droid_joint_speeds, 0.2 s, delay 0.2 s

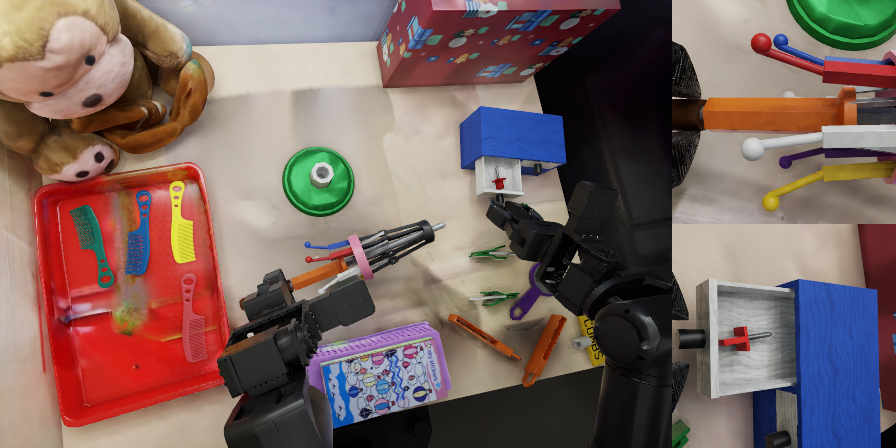R joints 10 -6 -12 -124 -20 69 -11, 430 -332 64, 63 -13 -77, -19 -98 0, 29. L joints 1 23 -41 -124 -77 64 -83, 332 118 74, 27 -16 -95, -94 -27 -22, 22. Camera 325 142 731, 16 -19 -97, -15 -97 17

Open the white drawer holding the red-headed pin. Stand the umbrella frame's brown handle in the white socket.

[0.00, 0.00, 0.00, 0.00, 0.00, 0.00, 0.00, 0.67, -0.01, 0.00, 0.00, 0.01, 0.01, 0.00, 0.00, 1.00]
